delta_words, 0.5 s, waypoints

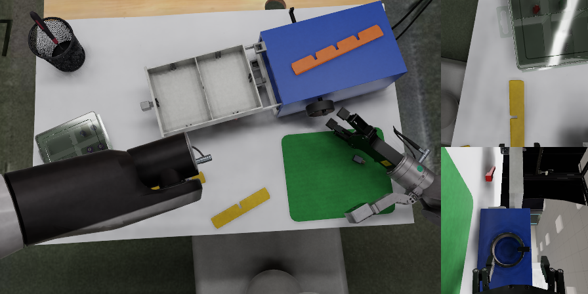R 236 742 183, -78 0 63, 1 -100 2, 68. L -73 756 68, 0 100 0, -31 0 95, 42. Camera 816, 0 98 17, 100 0 0

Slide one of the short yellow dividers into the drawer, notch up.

R right 0 tipaway 0 open 2 L down 48 open 1
